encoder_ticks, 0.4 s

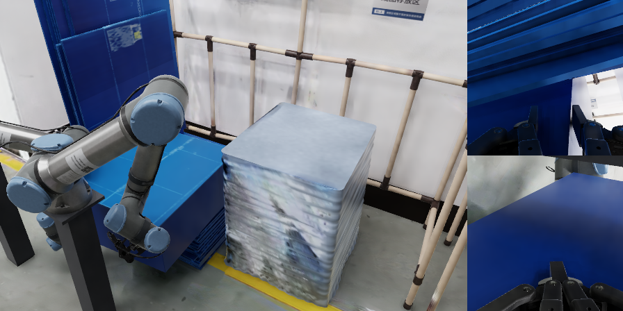R joints -146 -148 -143 -20 133 111, 139 -420 468, 29 78 -56, -9 60 79, 0. L joints -133 -202 -93 -49 -120 27, 350 -14 273, 95 -19 23, 11 94 33, 36. Camera -507 -1305 1463, 70 48 -54, 57 -82 1
390,366,424,1824,3556,3310,0,539,-253,987,1487,682,2352,36

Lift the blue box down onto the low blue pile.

409,365,423,1840,3572,3331,0,535,-251,981,1487,684,2353,36
